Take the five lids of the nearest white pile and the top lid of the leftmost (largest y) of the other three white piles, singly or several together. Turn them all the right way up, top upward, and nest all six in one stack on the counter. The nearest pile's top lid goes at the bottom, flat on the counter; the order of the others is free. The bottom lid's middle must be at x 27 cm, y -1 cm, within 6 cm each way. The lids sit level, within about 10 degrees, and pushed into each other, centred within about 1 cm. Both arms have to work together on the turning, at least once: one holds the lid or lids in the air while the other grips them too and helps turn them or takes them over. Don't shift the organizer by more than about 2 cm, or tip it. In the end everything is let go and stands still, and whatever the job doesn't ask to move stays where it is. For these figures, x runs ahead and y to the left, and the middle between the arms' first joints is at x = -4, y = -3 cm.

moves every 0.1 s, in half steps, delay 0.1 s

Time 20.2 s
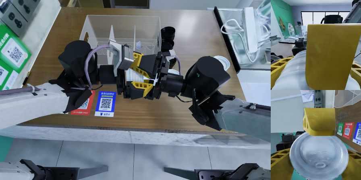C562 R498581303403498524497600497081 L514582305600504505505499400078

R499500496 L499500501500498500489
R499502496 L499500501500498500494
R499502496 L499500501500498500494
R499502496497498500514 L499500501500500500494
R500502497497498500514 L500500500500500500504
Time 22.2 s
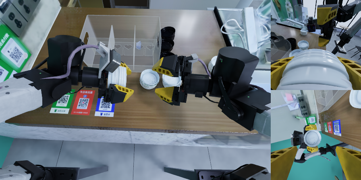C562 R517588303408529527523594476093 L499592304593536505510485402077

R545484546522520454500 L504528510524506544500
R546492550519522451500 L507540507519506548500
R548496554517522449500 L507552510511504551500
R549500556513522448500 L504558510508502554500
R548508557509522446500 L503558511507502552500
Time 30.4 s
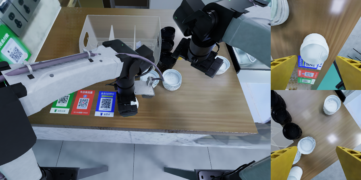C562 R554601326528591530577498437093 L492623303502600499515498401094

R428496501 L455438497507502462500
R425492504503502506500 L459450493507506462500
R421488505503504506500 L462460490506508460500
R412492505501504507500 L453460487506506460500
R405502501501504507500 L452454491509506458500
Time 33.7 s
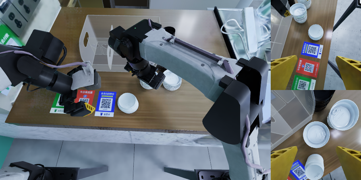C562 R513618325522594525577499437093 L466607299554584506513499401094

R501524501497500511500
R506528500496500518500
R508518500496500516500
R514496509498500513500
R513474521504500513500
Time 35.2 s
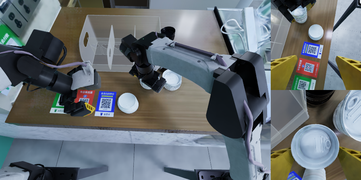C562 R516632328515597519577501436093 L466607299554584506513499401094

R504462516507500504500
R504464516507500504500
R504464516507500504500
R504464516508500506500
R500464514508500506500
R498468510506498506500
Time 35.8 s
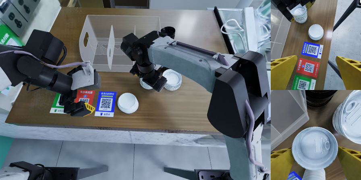C562 R517629329514597521577502436093 L466607299554584506513499401094

R497482506
hold
R500506497
R500506497
R500506497
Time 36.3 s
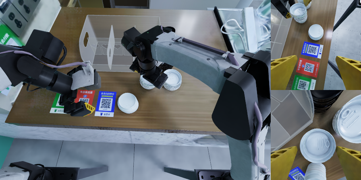C562 R516626330512597523577505437093 L466607299554584506513499401094

R500506497
R500506497
R501506499
R501506499
R501506499
R501504499
R501504499
R501504499
R501504499
R501504499
R501504499
R503506500
R504506501
R506506500
R504506499
R501506499
R501506499
R500506497
R501506499
R501506499
R501504499
R501504499
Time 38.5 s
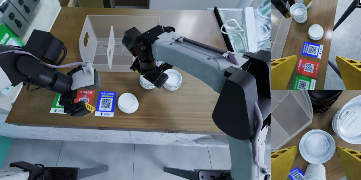C562 R517627330512597522577505437093 L466607299554584506513499401094

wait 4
R499498501
R499494501
R499496501
R499494501
R499496501
R499494501
R499494501
R499496501
R499496501
R499494501
R499496501
R497494503
R497494503
R497496503
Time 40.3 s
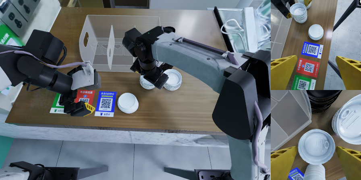C562 R517627330512597522577505437093 L466607299554584506513499401094

R497496503
hold
hold
hold
hold
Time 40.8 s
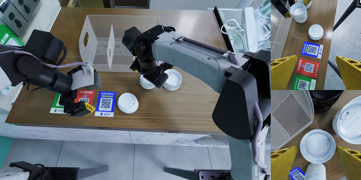C562 R517626330512597523577505437093 L466607299554584506513499401094

hold
R501502499500502500494
R500502500500502500494
R501502499500500500489
R501502499500500500489
R501502499499500499489
R503502497499500499489
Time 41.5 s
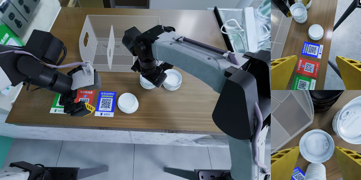C562 R517626330512597523577505437081 L466607299554584506513499401094

R500502500500500500494
R500502500500500500494
R501492499499500499494
R503482500499500499504
R503452503503500503500
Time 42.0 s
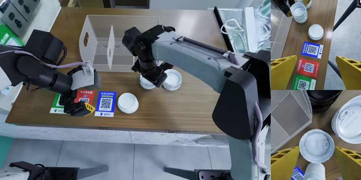C562 R517625329513597521578503437080 L466607299554584506513499401094

R500430506508498506500
R500422503517492517500
R497412503527484530500
R501414493531478537500
R506430483527474536500
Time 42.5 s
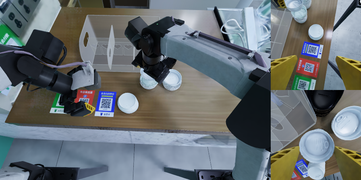C562 R516613331499594534578522442080 L466607299554584506513499401094

R503452475521472533500
R499466470518470533500
R495468466518470536500
R493464465517470537500
R490462462517470540500 L507488501500500497500
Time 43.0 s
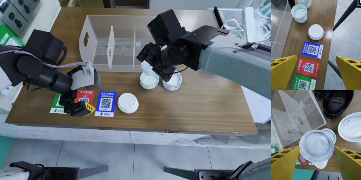C562 R516604328471583547576550459080 L466607299554584506513499401094

R488464459515470541500 L516478504500500494500
R486468455514468543500 L527462507504502479500
R482470453512468541500 L537444509509504466500
R481472452511468543500 L547430510513508453500
R479472447510468544500 L547424507515508446500
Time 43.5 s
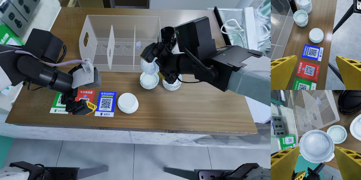C562 R515597324445566552564573476080 L469605300560579507513499401094

R481474446508468545500 L548420500515510441500
R479476445507468547500 L548424489510510439500
R479478442502468548504 L550430485506512441500
R479480439500468548500 L550432482505512442500
R481480438497470548504 L548434481502514442500
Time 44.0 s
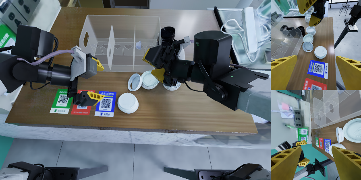C562 R511591318419536546538592496070 L478592306586549515511512401094

R500500500500500500504 L500500500500500500500
R500500500500500500500 L500500500500500500500
R498482510511502500500 L501492513514500503500
R496476507514498506500 L506476514517502494500
R499494501 L503488500
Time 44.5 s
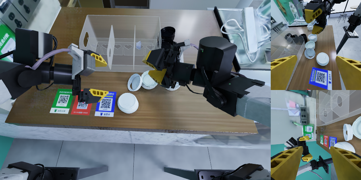C562 R510590317415530544532595496065 L480591307589543516511514402094

R499496501 L501490499
R499496501 L501490499
R499496501 L503490497
L501490499
L501492499
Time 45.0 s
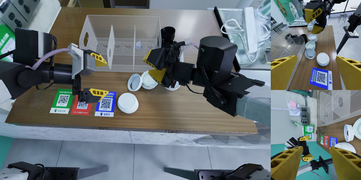C562 R510589317415529544531595498065 L480591307589542516511514402094

L501492499
L501492499
L500494500
L500494500
L503504509500498500500
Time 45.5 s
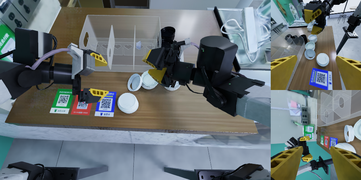C562 R510589317415529544532595499065 L480590307589542516511514402094

L506514517
L510536527484490504500
L512562535467484507500
L517578545455476508500
L519578548450472509500
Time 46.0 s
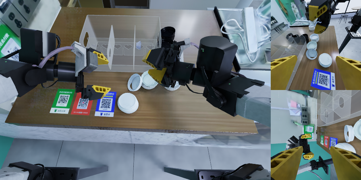C562 R510589317415529544532595499065 L481595312589543518516508402094

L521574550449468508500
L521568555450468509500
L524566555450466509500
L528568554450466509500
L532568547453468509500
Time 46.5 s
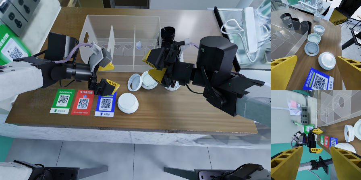C562 R510589317415529544532595499065 L485609321583552518532480408094

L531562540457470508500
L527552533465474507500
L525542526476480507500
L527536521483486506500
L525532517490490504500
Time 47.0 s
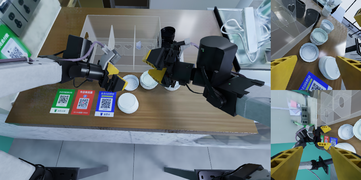C562 R510589317415529544532595499065 L490619325580558517544464418094

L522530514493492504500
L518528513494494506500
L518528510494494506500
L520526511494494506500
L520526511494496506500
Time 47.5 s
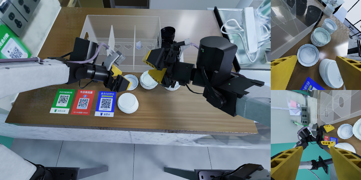C562 R510589317415529544532595499065 L492622326579559518546462420094

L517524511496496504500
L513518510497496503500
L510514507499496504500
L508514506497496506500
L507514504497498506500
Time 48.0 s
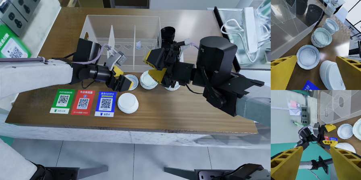C562 R510589317415529544532595499065 L493623327579559518547461421094

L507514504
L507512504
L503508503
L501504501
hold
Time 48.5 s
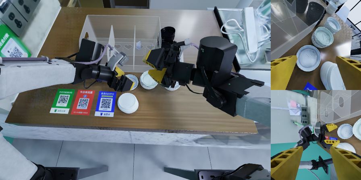C562 R510589317415529544532595499065 L494625328578561518548462421094

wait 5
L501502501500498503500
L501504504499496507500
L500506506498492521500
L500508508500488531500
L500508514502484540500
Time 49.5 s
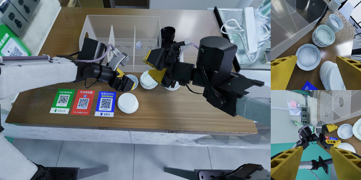C562 R510589317415529544532595499065 L495626327571568517553463424094

L496510518505482545500
L491514523504478550500
L486516522505476551500
L483518522505476551500
L481516521507476552500
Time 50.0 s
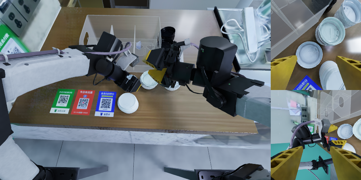C562 R510589317415529544532595499065 L496628327545587520568481429094

L483516522507480541500
L484518521508482531500
L483518517505486523500
L483514511504488516500
L489508508504492510500
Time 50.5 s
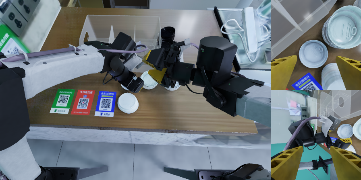C562 R510589317415529544532595499065 L495631328526594523575496434094

L490502507503494506500
L493500507503496503500
L494500506
L496502504
L496502504
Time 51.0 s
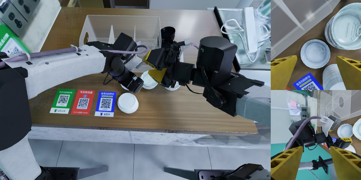C562 R510589317415529544532595499065 L494631329524594525576498435094

L497502503
hold
hold
hold
L499508501
L499514501
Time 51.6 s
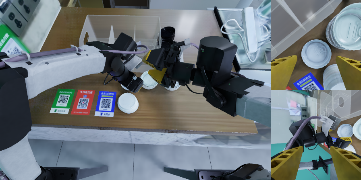C562 R510589317415529544532595499065 L494631330523594526577499436094

L499520499
L496524496
L494526494
L492528491
L490532490496500504500
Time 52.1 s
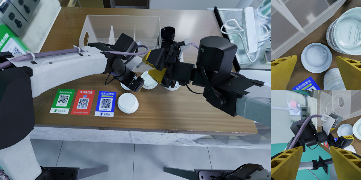C562 R510589317415529544532595499065 L495633331524593528577499436094

L490532487496500504500
L489530486494500506500
L487524484493500504500
L490520484493500504500
L489518486494500503500
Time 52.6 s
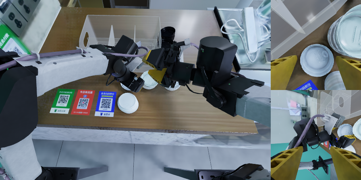C562 R510589317415529544532595499065 L495634332524593528577499436094

L490518484494500503500
L490516487494500503500
L496508493
L499504496
L499504496
